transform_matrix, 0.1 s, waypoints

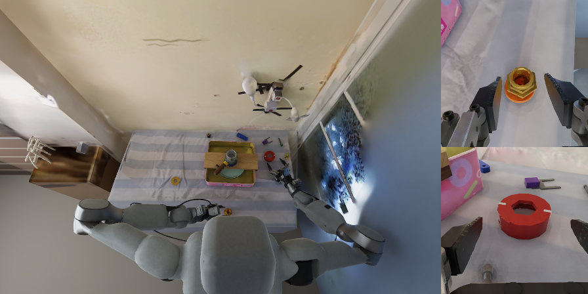R 534 -289 40, 88 34 -34, 36 -93 1, 87. L 223 19 73, 18 -68 -71, -97 -26 0, 42. Camera 36 25 1293, 43 1 -90, 0 -100 -1
right matrix: 0.314 0.365 0.876 0.534 0.134 -0.931 0.339 -0.289 0.940 0.011 -0.342 0.040; gripper: 0.087
left matrix: 0.187 -0.966 0.181 0.223 -0.686 -0.260 -0.679 0.019 0.703 0.002 -0.711 0.073; gripper: 0.042

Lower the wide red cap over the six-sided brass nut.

right matrix: 0.317 0.363 0.876 0.534 0.134 -0.932 0.337 -0.291 0.939 0.011 -0.344 0.032; gripper: 0.088
left matrix: 0.184 -0.966 0.183 0.223 -0.687 -0.260 -0.679 0.019 0.703 0.000 -0.711 0.075
